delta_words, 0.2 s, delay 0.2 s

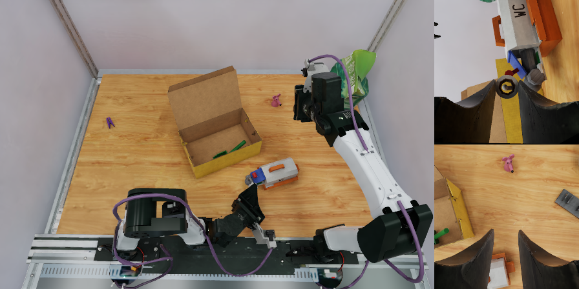R 245 707 535, -7 58 81, 100 0 9, 32. L 106 868 331, 71 17 69, -16 98 -7, 26. Camera 956, -1 87 50, 100 1 0

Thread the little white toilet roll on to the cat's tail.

R right 0 open 1 L left 3 up 1 away 13 tipnear 1 close 26
